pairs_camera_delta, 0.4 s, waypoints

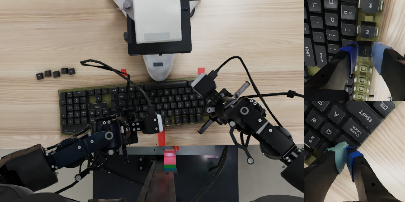R 160 5 810, -14 -12 98, 70 -71 1, 0. L -57 61 807, 17 -2 98, 14 99 0, 16. Camera 853, -4 -7 -100

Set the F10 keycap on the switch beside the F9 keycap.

R: position x=+1 y=+4 z=+2 rotation rx=+0.0 ry=+0.0 rz=+0.1 | L: position x=+1 y=+2 z=+4 rotation rx=-1.4 ry=-0.5 rz=+1.5 grip=-5
